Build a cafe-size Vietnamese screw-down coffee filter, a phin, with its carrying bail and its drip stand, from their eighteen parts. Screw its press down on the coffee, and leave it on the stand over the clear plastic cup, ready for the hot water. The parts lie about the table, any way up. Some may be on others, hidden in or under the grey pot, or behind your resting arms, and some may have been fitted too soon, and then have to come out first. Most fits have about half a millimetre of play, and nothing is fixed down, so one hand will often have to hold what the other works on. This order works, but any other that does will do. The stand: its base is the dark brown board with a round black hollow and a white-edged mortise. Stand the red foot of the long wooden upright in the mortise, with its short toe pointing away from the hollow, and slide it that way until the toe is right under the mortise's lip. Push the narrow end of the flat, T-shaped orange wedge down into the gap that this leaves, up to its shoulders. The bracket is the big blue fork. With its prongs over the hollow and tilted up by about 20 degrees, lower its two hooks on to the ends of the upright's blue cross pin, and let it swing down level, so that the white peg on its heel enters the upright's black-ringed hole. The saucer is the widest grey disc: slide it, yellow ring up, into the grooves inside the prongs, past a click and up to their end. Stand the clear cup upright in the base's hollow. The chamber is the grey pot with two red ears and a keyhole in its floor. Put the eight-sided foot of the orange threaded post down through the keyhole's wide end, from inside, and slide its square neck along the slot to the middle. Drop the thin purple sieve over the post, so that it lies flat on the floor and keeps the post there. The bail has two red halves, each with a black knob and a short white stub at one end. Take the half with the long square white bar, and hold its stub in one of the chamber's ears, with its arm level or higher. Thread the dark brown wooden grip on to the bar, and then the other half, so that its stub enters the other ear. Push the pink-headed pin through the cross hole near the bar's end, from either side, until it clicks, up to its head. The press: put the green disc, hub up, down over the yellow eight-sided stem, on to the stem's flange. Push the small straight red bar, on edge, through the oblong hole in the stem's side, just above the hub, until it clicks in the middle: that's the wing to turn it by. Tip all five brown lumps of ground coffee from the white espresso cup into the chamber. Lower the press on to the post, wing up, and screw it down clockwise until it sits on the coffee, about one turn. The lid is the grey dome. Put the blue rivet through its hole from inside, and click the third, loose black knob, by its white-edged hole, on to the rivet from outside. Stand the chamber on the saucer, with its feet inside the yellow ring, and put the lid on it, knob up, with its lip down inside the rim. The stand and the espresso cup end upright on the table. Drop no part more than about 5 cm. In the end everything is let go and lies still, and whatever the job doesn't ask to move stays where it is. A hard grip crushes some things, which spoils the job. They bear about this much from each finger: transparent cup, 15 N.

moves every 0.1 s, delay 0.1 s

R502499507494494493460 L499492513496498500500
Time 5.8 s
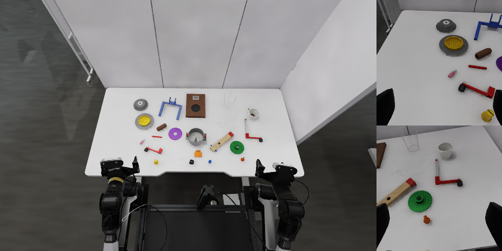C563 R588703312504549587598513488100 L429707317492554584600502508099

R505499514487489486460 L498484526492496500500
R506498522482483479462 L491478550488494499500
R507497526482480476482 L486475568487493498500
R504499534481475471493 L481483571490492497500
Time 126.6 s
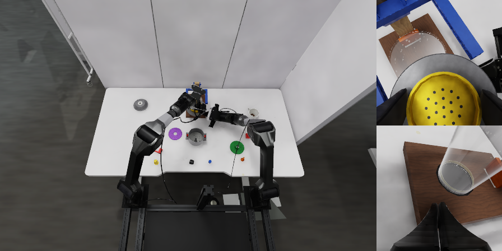C563 R524757405426549545530465589000 L514729402525586545584504446072

hold
L502500498
L504499497
L504499497
L504499497
L503499498
L503499498
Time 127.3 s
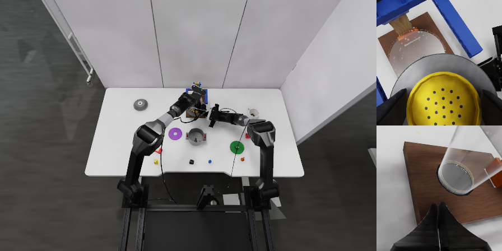C563 R524757405426549545530465589000 L514730402525586545584504446072

L503499498
L503499498
L502499499
hold
hold
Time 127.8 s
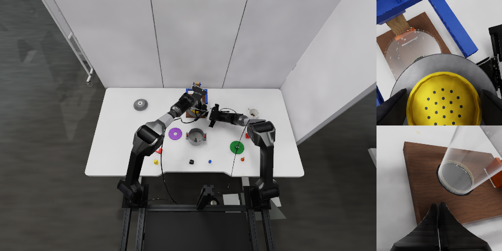C563 R524757405426549545530465589000 L515729401525586545584503446072

hold
L498499502499500501490
L496499503
L496500504
L496502504
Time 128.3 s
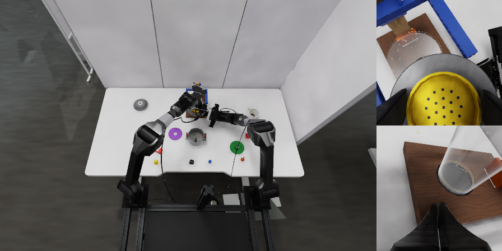C563 R524757405426549545530465589000 L515728401525586545584504446072

L496503507
L497503509
L498503509
L498503509
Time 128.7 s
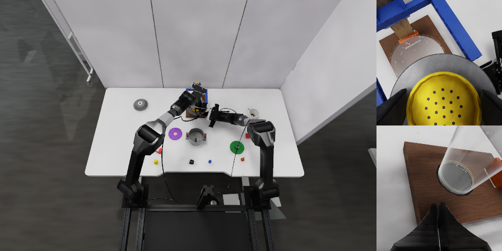C563 R524757405426549545530465589000 L515728403525586545584504446072

L498502509
L497502509
L497502509
L497502510
